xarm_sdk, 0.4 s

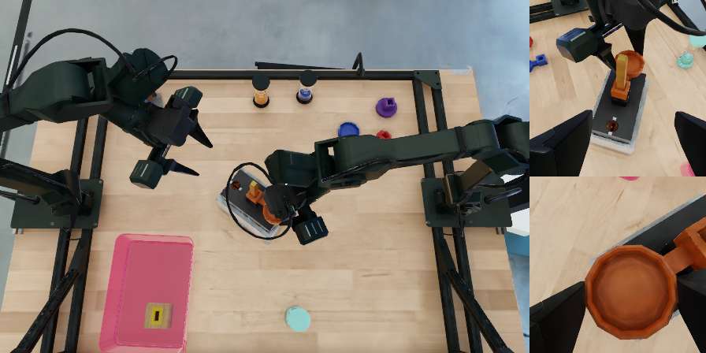R -48 -34 159, -18 48 -86, 92 38 2, 56. L 15 113 300, -27 -66 -70, -93 37 0, 55. Camera -226 -8 932, 31 0 -95, 0 -100 -1
right.set_servo_cartesian([-48.4, -33.7, 158.8, 178.4, -30.6, 113.4])
right.set_gripper_position(594)
left.set_servo_cartesian([15.1, 112.6, 299.9, -180.0, -45.7, -112.0])
left.set_gripper_position(583)

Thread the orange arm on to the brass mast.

right.set_servo_cartesian([-48.4, -33.2, 153.4, 178.4, -30.5, 113.6])
right.set_gripper_position(162)
left.set_servo_cartesian([15.0, 112.5, 299.8, -179.9, -45.9, -112.1])
left.set_gripper_position(590)
